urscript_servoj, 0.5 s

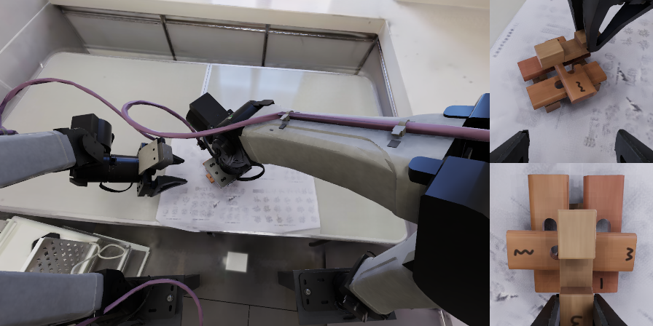R joints 44 103 67 -42 2 6, 268 20 71, 18 12 -98, 60 -80 1, 17. L joints 11 94 42 -37 57 88, 263 137 90, 17 -82 -54, -98 -21 1, 50. Camera 57 1 552, 44 -4 -90, -4 -100 3
servoj([0.7649, 1.8012, 1.1736, -0.7269, 0.0398, 0.1131]) # right
rq_move(205) # right
servoj([0.1904, 1.6428, 0.7367, -0.6492, 0.9998, 1.5399]) # left
rq_move(112) # left

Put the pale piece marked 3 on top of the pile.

servoj([0.7644, 1.8140, 1.1312, -0.6480, 0.0279, 0.0978]) # right
rq_move(246) # right
